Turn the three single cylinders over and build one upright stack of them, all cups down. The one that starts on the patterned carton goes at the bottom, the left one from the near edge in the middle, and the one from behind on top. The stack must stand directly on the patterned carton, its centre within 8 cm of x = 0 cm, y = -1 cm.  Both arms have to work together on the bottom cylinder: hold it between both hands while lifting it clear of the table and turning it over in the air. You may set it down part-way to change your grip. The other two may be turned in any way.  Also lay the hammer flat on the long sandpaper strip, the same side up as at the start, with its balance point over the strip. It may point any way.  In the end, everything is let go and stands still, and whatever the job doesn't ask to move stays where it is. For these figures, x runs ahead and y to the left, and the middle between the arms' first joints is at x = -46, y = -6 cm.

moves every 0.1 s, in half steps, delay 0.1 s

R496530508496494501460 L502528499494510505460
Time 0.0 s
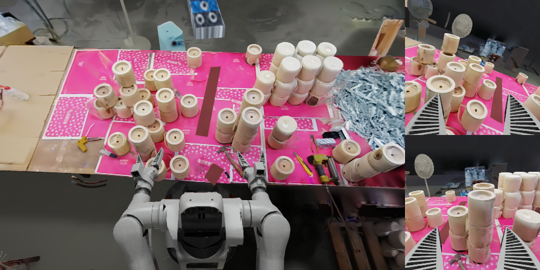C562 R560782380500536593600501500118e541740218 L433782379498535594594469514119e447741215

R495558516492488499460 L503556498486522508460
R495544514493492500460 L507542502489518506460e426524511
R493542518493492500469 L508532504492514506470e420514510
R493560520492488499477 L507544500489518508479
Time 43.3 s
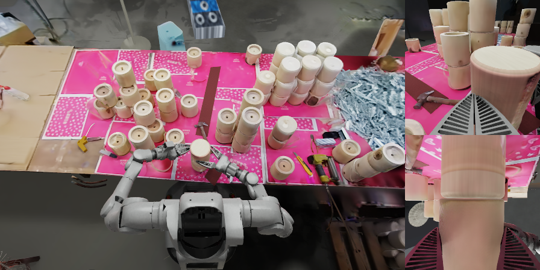C562 R497833401417508555445503417117e576779285 L483837410583540538541501409000e393762305

L507506490
L507506490
L507506490
L507506490
L507506490
L507506490
L507506490
R502502499500500500514 L503506498
R505504496 L498508504
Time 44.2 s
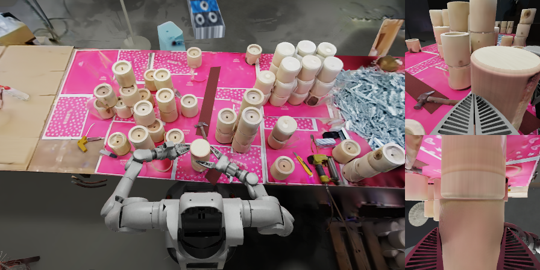C562 R497833401417508555445504416117e577779286 L483837410583540538541501409000e394762305

R514502489 L490504510
R524500485 L481500514
R541502474 L470498520496486511500
R552500469 L461496524492472519500
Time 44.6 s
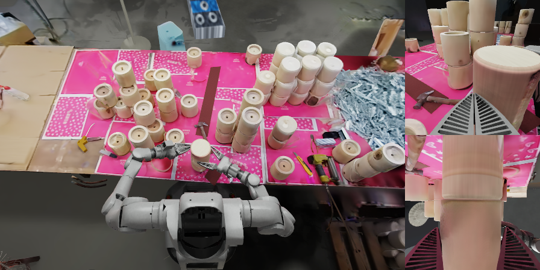C562 R500834399417508555445503416118e578778285 L481837412583541538542501409000e394762306

R560502460 L462502516487470522500
R562502456 L464510515486470521500
R540504473 L477506510491482512500
R530504480 L480508513490482510540
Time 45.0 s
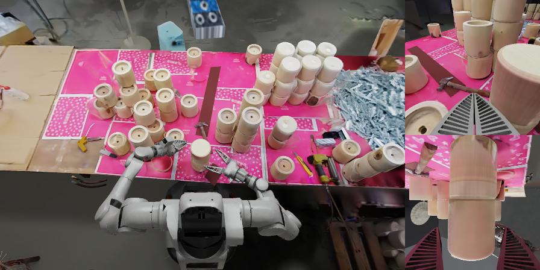C562 R510833392417508555445503416118e583776280 L474837417568554550558502419000e390760300

R531500482 L470508527486472515540
R523502488 L472504533485468516530
R511504494 L476502535485470516509
R506500498 L488500524492482509500
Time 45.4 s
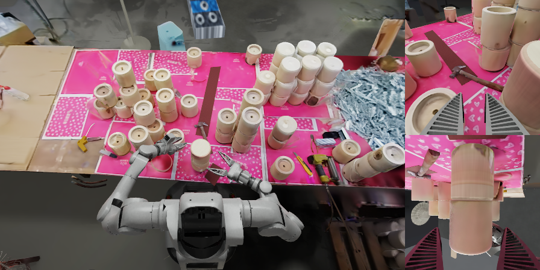C562 R514834390417508555445503416118e585775279 L469839422552565555572502431042e391761301

R504500499 L493504520492484506500
R504498502 L486512521489480508500
R504498502 L491508522489482508500
L495502516494490505500
